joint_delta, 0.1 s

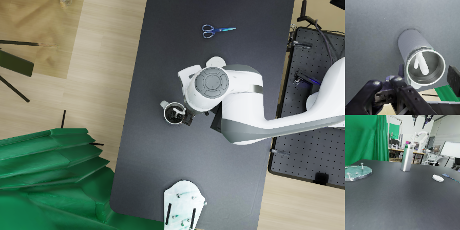R joints 4 8 10 -104 3 116 23, 599 156 346, 3 9 -100, 22 97 10, 58. Camera 647 236 1257, 1 -5 -100, -98 -21 0

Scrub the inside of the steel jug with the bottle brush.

R503508501508497503505501
